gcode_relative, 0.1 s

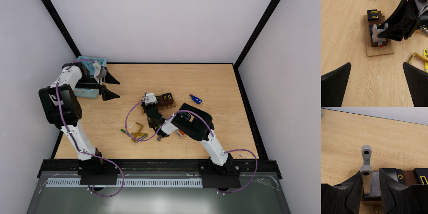R 378 71 91, 97 23 0, 23 -97 3, 25. L 374 226 193, 13 -96 -24, -99 -14 2, 89. Camera -119 -3 849, 50 0 -86, 0 -100 0

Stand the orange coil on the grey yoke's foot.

T1 G91 G1 X-9.0 Y-2.0 Z1.1 A0.0 B0.0 C0.0 S24.7
